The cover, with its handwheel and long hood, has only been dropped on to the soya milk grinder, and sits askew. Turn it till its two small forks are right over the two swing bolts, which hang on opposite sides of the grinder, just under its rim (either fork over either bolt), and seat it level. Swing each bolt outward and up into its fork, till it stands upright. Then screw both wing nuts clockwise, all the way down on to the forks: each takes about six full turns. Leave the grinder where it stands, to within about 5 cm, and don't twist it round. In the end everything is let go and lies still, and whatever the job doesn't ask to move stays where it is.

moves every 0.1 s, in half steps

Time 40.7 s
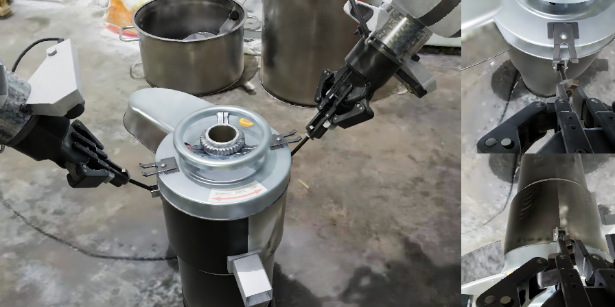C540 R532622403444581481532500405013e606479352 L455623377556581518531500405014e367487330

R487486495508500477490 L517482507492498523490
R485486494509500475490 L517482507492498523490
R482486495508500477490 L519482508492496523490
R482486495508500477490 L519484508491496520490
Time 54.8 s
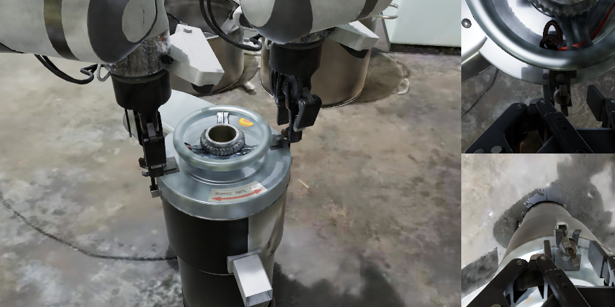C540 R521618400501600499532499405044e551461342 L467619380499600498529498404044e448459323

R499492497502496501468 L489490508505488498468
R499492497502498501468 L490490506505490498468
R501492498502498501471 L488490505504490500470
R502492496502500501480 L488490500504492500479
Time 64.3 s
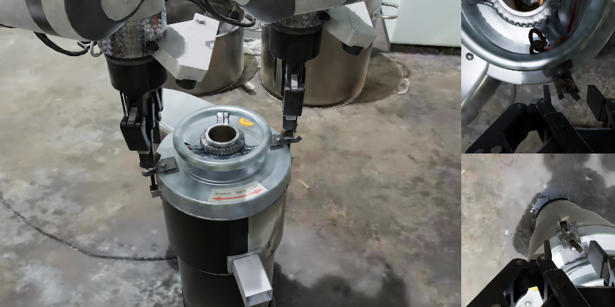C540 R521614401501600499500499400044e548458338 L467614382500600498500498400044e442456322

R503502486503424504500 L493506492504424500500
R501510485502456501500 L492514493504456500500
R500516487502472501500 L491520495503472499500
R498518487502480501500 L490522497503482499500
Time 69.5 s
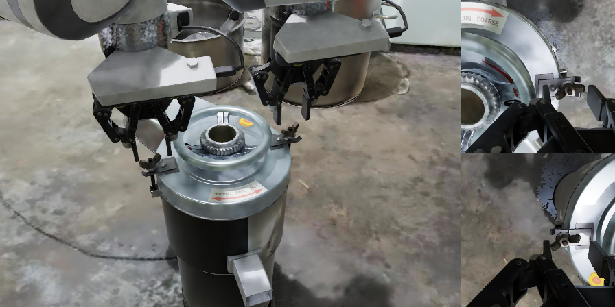C540 R522612399501600497406500465044e539457331 L467614380500600497406499465044e433456326

R503496504506338506500 L485480503506340501500
R502494505506338506500 L485480503506340501500
R500494504506338506500 L486480504506340501500
R500494504506338506500 L487480502506340501500
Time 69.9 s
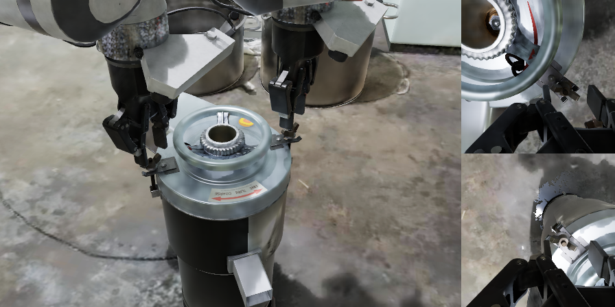C540 R522612399501600497460498408044e545457334 L467614380499600498460497408044e439456323

R500494504506338506500 L487480502506340501500
R495522504506368506500 L489510503506368501500
R491552504506396506500 L493538505504398500500
R489548503507434504500 L490536506505436498500
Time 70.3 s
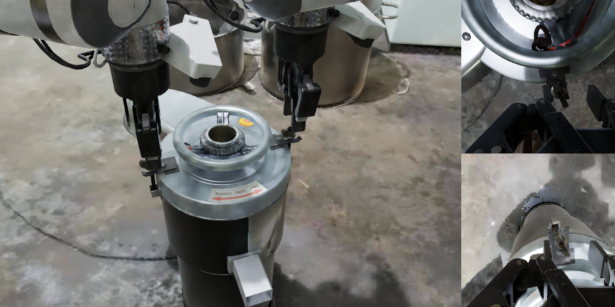C540 R523614398502600497520497402044e549457337 L468616379500600498520498402044e444457322

R486540504507460504500 L485528510504462500500
R485526507506476506500 L485514515506478501500
R484512512506484506500 L489500519506484501500
R487506516508488507468 L491494520507488499468
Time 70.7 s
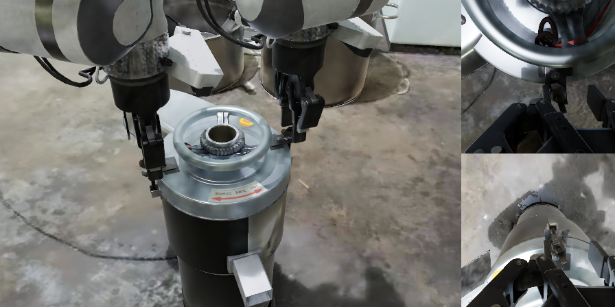C540 R523617397502600497530496405043e549459339 L467619379499600498530498405043e446459324

R489506517508488507468 L492492519505488498468
R489506517507490504471 L491494513504492500470
R492508511505492503480 L492496507503496499479
R494508506504524502489 L496498503502526501488
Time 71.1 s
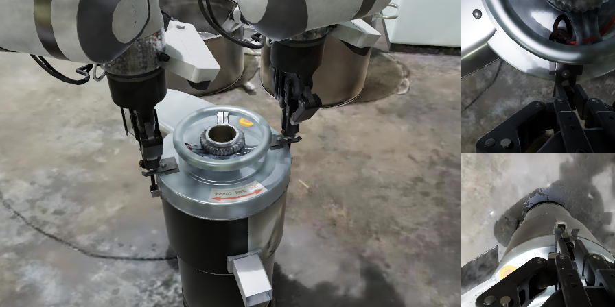C540 R522617400500600500532500405013e549460340 L466619381500600500533500406014e446459324

R496508498500556500500 L501498498500556500500
R496506498500598500500 L501498498500600500500
R496506498500628500500 L500498500500630500500
R496506495500644500500 L500498500499646497500
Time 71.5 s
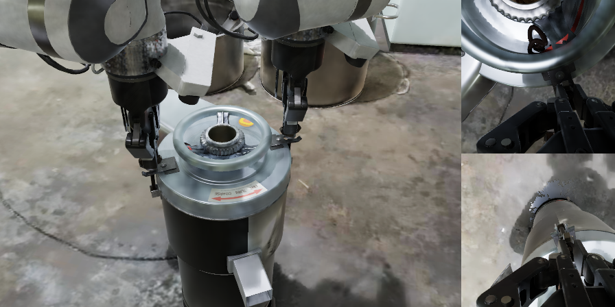C540 R521617400499600500488500401012e547460339 L466619381499600500488500401014e444459325

R496506495501652498500 L500498500499654497500
R496506495499656497500 L500498500499656497500
R496506495499658497500 L502498501501658498500
R496506495498658499500 L502498501501660498500
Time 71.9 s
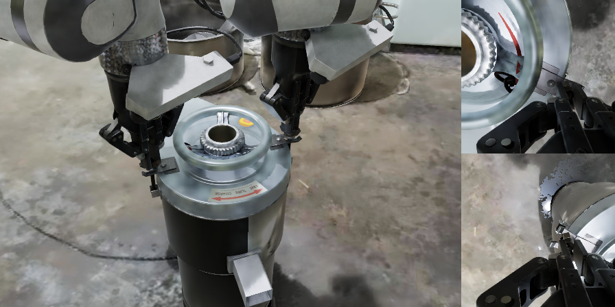C540 R521617400499600501422500437012e541460336 L466619381499600500422499437014e438459328

R496506495498660499500 L502498501501660498500
R494506494496660500500 L502500501499660497500
R494506494496660500500 L502500501498660499500
R494506494496658500500 L504500502498660499500
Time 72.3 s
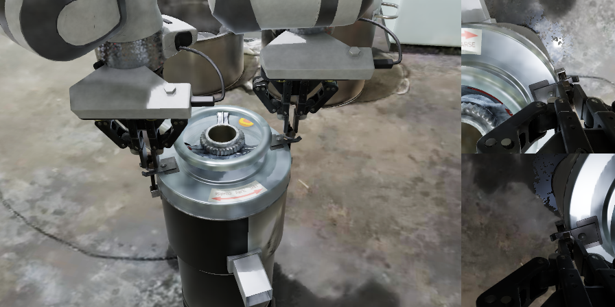C540 R522617400499600502401499511012e535461333 L466619381500600501401500511014e431459330

R492506493496658500500 L504500502499660502500
R492506493496650500500 L504500502499650502500
R492506493496642500500 L504500502499642502500
R492506493496616500500 L504500500499616502500
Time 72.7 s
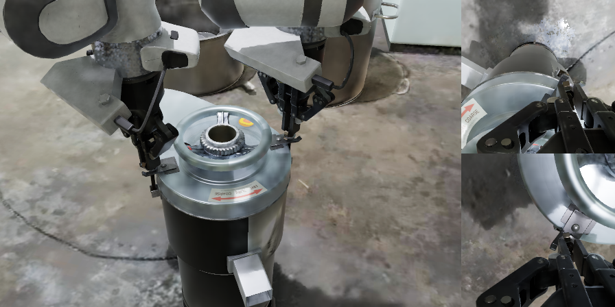C540 R522617400500600502433499574012e530462329 L466619381501600501433500574013e425460332

R490506492496594500500 L504500500498596504500
R496480495496544500532 L500472500498546504530
R500452496496504500532 L496446498498506504530
R499454497496446500529 L496446498498446504529
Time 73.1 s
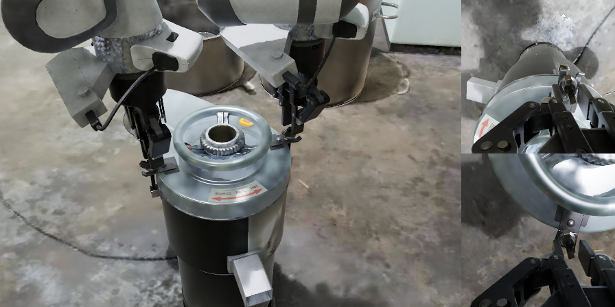C540 R523616401502600502448499585028e528462327 L467617382503600501448501585028e423460332

R497458494495402502520 L486456497497402505520
R493468487494372503512 L481468489496372507511
R495476484493358505500 L482480483496360507500
R495478484493352505500 L485484485497354505500
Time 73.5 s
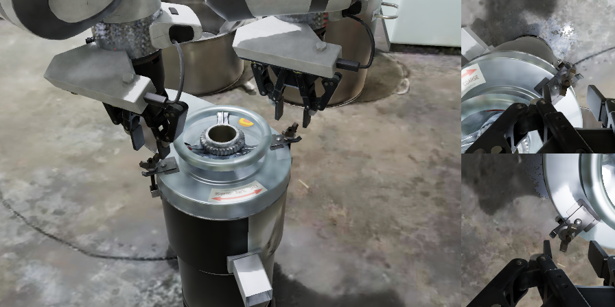C540 R522614401503600501408502538044e532460329 L467614382502600500408502538044e426457328

R496478486497350505500 L489484487498350504500
R495478488497348505500 L491484491501348503500
R493478487497348505500 L491484491501348503500
R495478488498348504500 L491486491501348503500
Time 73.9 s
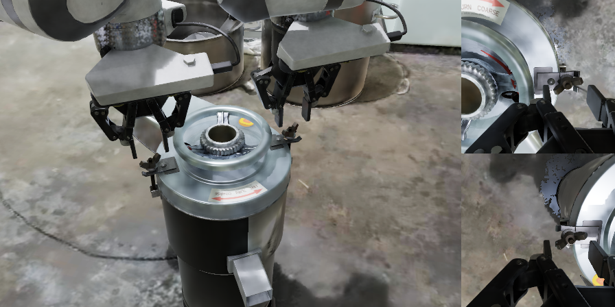C540 R522614401502600500408502461044e539459333 L466614382501600500408500461044e433456326

R497480489500348504500 L493486492501348503500
R497480489500348504500 L493486492502348501500
R500480488501348503500 L494486490502348501500
R501480489499348502500 L494486490500348500500
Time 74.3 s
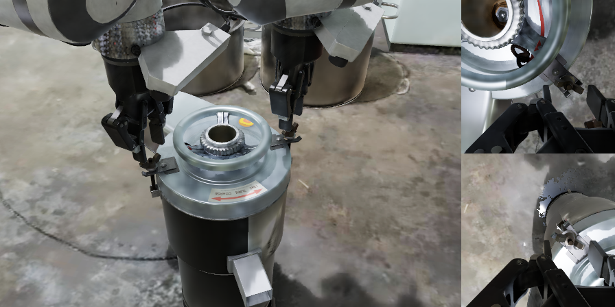C540 R522614401501600500464500407044e545458336 L466614382500600500464500407044e439456323

R501480489499348502500 L495486488500348500500
R500492491501386503500 L497498489500388500500
R500504491501426503500 L497510489500428500500
R500510491502458501500 L497518489500460500500
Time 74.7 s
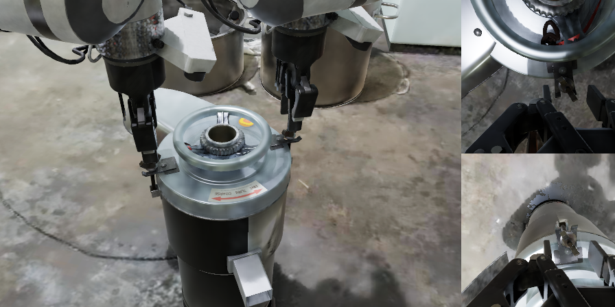C540 R522614400500600500519500402044e550458338 L466614382500600500519500402044e443456321

R499516490500474500500 L495522493500474500500
R496520491500482500500 L496526495499482502500
R497520494500486500500 L498526495499486502500
R499520497500486500500 L499526497499488502500
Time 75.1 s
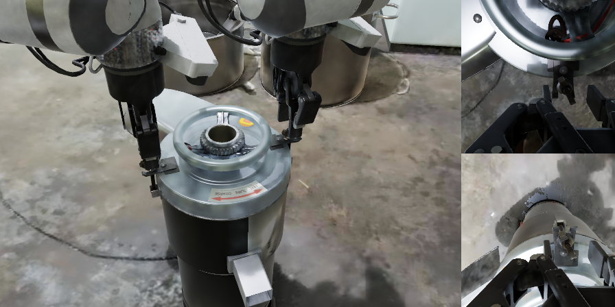C540 R521617399500600499529500404044e550459340 L466616381500600500529500404044e445457322

R500518500500488500500 L503524499500490500500
R499510502502492501500 L501516503500492500500
R498502504 L501510503
R497498505 L502506501
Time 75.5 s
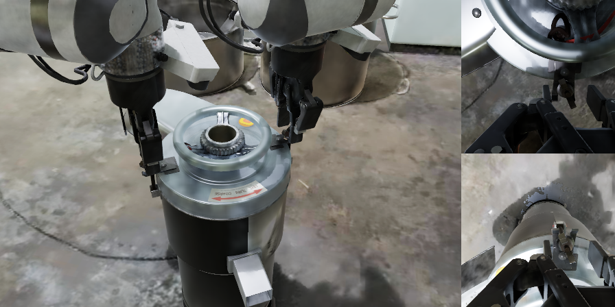C540 R521619399499600500533500406044e550460341 L466618381500600500533500406044e446458323

R498496504 L502504501
R500496504501498498468 L502504501498500499468
R501496503501498498468 L502504501498500499468
R501496503501498498471 L502504501498500499470
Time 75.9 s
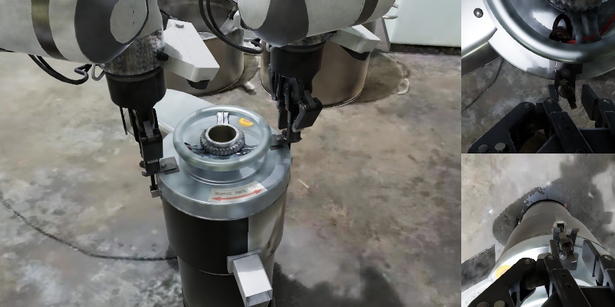C540 R521619399499600500534500406027e550460341 L466618381500600500534500406028e446458323

R501496503500500500480 L501504498498500499479
R501496503500500500490 L501502498498500499488
hold
hold
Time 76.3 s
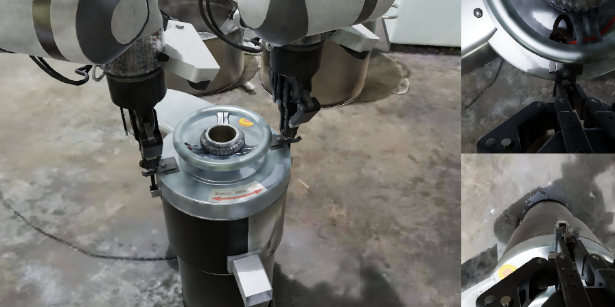C540 R521618399499600500534501406013e550460341 L466619381500600500534500406013e446459324

hold
R501498498498530499500 L501500498500530500500
R501498498498558499500 L501500498500558500500
R501498498498600499500 L501500498500598500500
R501498498498628499500 L501500498500628500500
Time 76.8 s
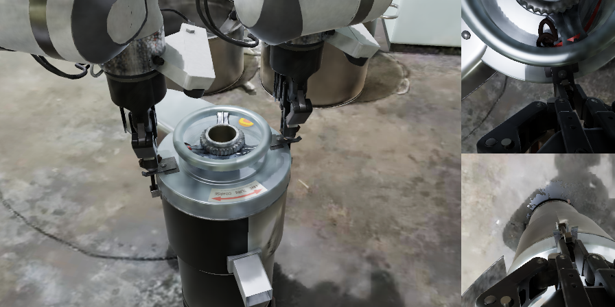C540 R521618400499600500505500400013e548460340 L466619381500600500505500400013e444459324

R500500496498644499500 L501500498500644500500
R500500496498652499500 L501500498500652500500
R501500494498656499500 L503500499500656500500
R499500493498658499500 L502500501501658498500
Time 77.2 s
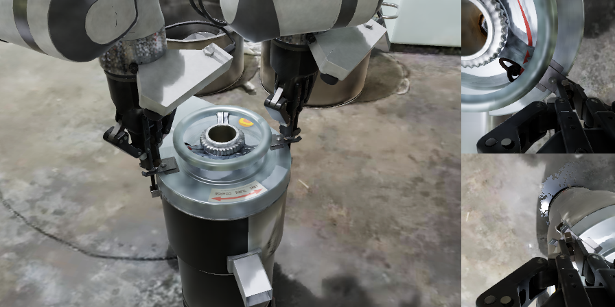C540 R521618400499600502436501423013e541461337 L466619381500600500436499423013e439459327

R499500493496658500500 L502502501501658498500
R499500490496658500500 L502502501500658500500
R497500489495658502500 L502502501500658500500
R495500488497658501500 L503502499500658500500
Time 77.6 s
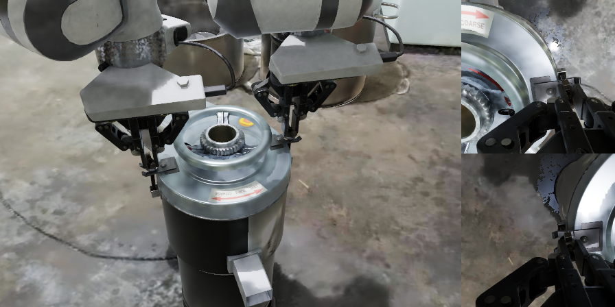C540 R522618400500600502400500491013e535462334 L466619381500600501400500492013e432459330

R494500490496658503500 L503502499499658502500
R492500489496658503500 L504502500499658502500
R491500488496650503500 L504502500499650502500
R490500490496640503500 L504502500499642502500
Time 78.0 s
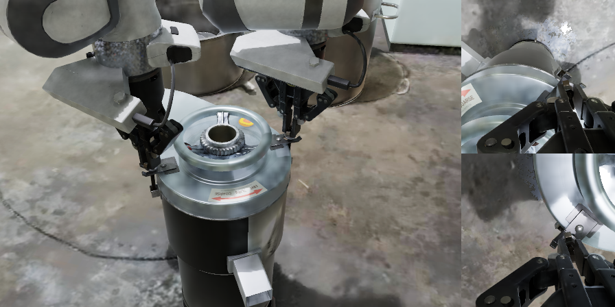C540 R522618400501600502422500563013e530463330 L466619381501600501422500563013e426460332

R488500489496614503500 L504502500499616502500
R487500491496592503500 L504502500499594502500
R490472492496544503531 L501474498501544503530
R497446494496504503531 L496448498501504503530
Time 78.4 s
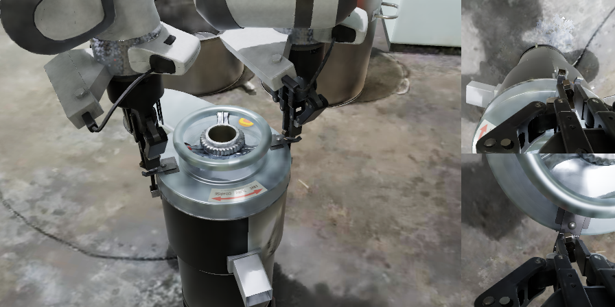C540 R522618400502600501451500587020e527463328 L467618381502600500452501587019e422460332

R496446495496446503528 L495448497500446504529
R498456492496400503519 L485456494499402506520
R501474485496370503510 L477468488497370510512
R505486482495358502500 L480478482495358509500
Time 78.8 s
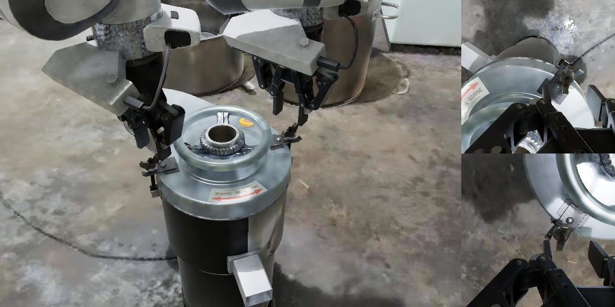C540 R521613401502600501417501555044e531460327 L467614383503600500417503555044e424458330

R504492484496352503500 L483482481498352508500
R502492488498348504500 L485484485499348506500
R500492488500348504500 L486482488502348505500
R499490490500348504500 L488482489502346505500
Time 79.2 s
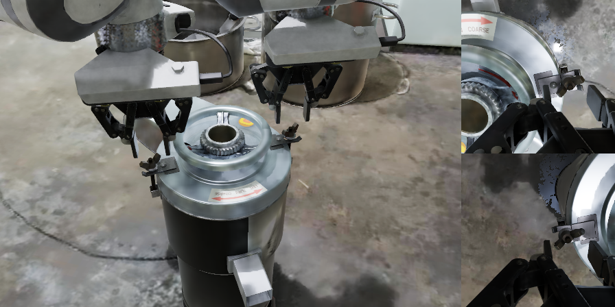C540 R522613400502600499402502480044e537459331 L467614382501600499402501481044e431457327

R499490490500346504500 L487482491503346504500
R499490493500346504500 L490480490503346504500
R499490493503346504500 L491480491503346504500
R499490493503346504500 L491480491504346502500
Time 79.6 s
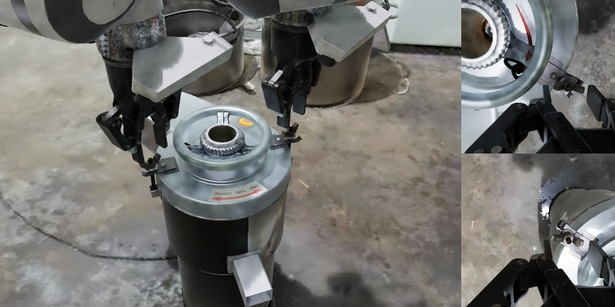C540 R522613401501600499446500416044e543458334 L466614382500600499445499416044e437456325

R500490491503346504500 L494482490502346501500
R500490491501346503500 L492482489502346501500
R499504490501386503500 L494496490502386501500
R498514492503426504500 L494506490502426501500
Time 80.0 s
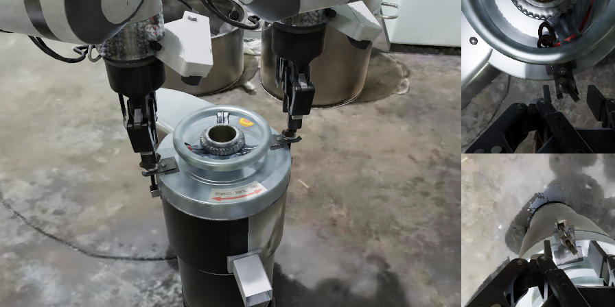C540 R522613400501600499512499401044e549457337 L466614382500600499512499401044e443456322

R496522491503456504500 L496514491502456501500
R493528492501472503500 L494520494502472501500
R492530493501480503500 L494522494502480501500
R493530496501484503500 L495522497502484501500
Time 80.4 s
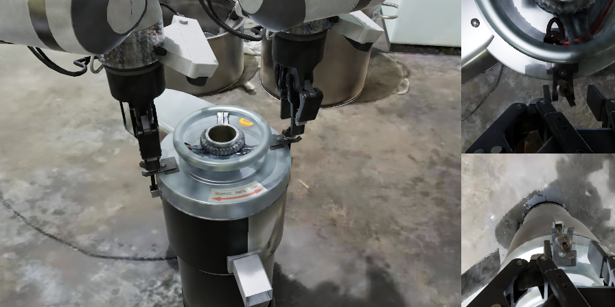C540 R522615399501600499528499404044e549458339 L466617381501600499527499404044e444457323

R493530501503486504500 L498520499502486501500
R492524502504488502500 L500514500502488501500
R494516503502492501500 L502506501502492501500
R494508503 L501500503
